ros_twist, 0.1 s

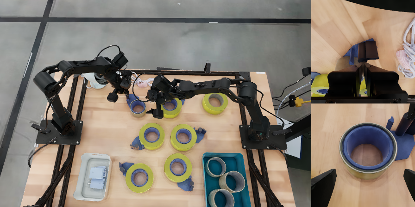R 134 70 69, -4 69 -72, 100 6 1, 79. L 197 182 62, -17 -41 -90, 92 -39 1, 0. Camera -305 20 1040, 42 1 -91, 2 -100 0

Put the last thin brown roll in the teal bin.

right_twist: {linear: {x: 0.000, y: 0.000, z: 0.000}, angular: {x: 0.00, y: 0.00, z: 0.00}}
right_gripper: {position: 0.079}
left_twist: {linear: {x: 0.003, y: -0.002, z: 0.001}, angular: {x: 0.00, y: 0.00, z: 0.00}}
left_gripper: {position: 0.000}
